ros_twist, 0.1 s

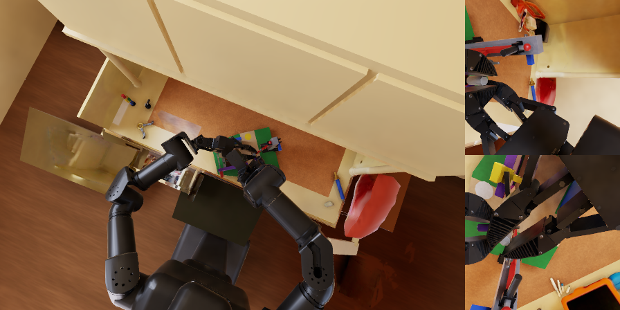R 537 -23 131, 47 -2 -88, 76 -49 42, 18. L 555 5 161, 20 -94 -27, -98 -21 0, 12. Camera 413 46 1126, 11 4 -99, 38 -93 0

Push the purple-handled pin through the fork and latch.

right_twist: {linear: {x: 0.017, y: 0.011, z: 0.010}, angular: {x: 0.02, y: -0.06, z: 0.00}}
right_gripper: {position: 0.025}
left_twist: {linear: {x: -0.006, y: 0.000, z: -0.015}, angular: {x: 0.00, y: 0.00, z: 0.00}}
left_gripper: {position: 0.000}
